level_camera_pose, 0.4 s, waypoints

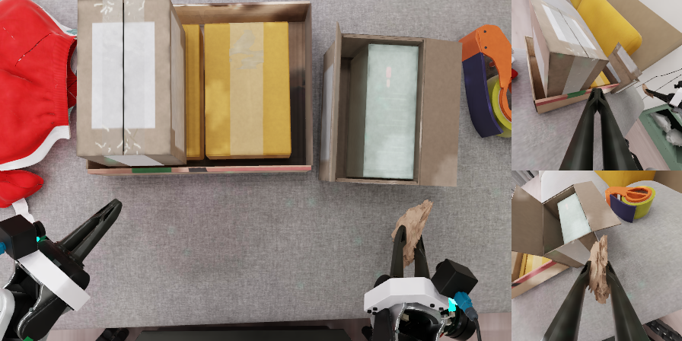R 209 711 -71, 16 61 78, 89 25 -38, 18. L -154 670 -33, 64 31 71, 73 -55 -42, 0. Camera 846, 2 100 2, 100 -2 0
R552678232516561578589525462018 L461668242564531571573445458000

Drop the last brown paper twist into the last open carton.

R543671244494550586590540483006
